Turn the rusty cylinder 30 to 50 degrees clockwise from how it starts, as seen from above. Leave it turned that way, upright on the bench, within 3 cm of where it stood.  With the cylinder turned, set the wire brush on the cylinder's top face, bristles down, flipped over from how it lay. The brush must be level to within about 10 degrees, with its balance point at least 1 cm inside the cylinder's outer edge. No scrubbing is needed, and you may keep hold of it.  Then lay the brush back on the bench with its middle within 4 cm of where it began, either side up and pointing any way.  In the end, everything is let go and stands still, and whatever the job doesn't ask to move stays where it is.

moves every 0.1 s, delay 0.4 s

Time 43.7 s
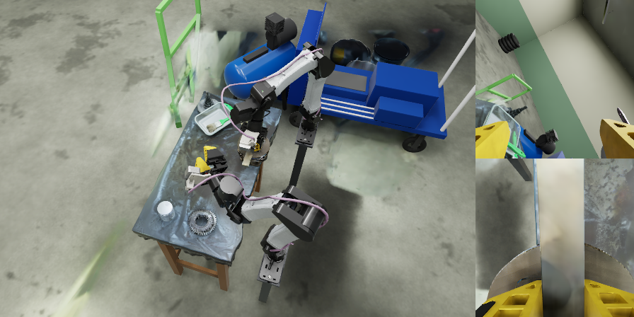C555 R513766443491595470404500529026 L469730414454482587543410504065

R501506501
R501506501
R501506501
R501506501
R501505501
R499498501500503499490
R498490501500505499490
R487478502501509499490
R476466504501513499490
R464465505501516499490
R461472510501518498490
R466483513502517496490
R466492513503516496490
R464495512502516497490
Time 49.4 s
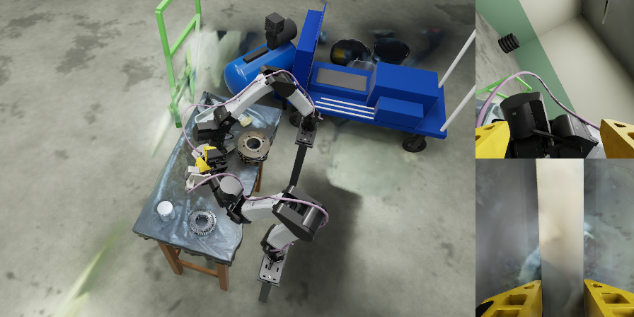C555 R472795447479596482437501578037 L469730414454482587543410504065

R502462499
R502447500
R506435503
R510427505498499503500
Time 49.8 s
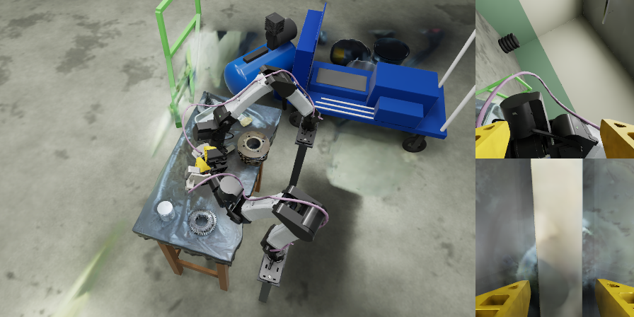C555 R472794447480596483437501578047 L469730414454482587543410504065

R512433506498499503500
R513444505499499502500
R512464504
R510478502
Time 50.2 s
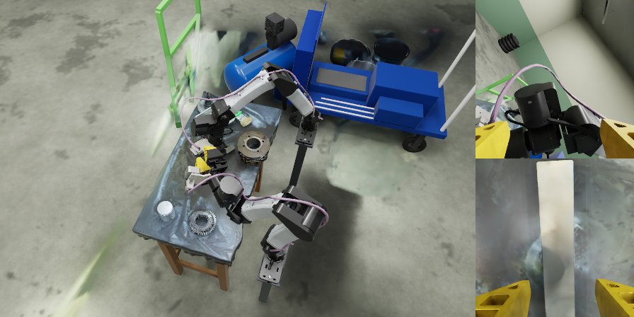C555 R472785448481597483438501578047 L469730414454482587543410504065

R507484501
R504483499498498503500
R502483498498498504500
R500483498498498504500
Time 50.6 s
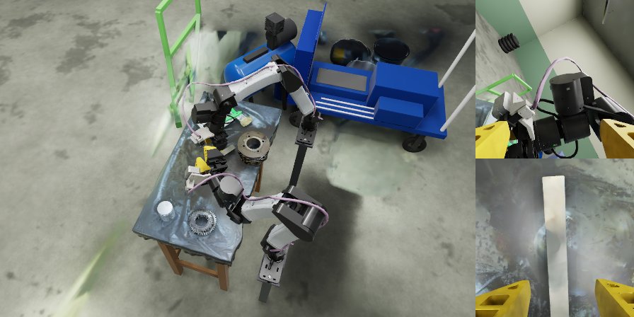C555 R473772449480596483438501579047 L469730414454482587543410504065

R501488499499499503500
R501495499
hold
R500503499
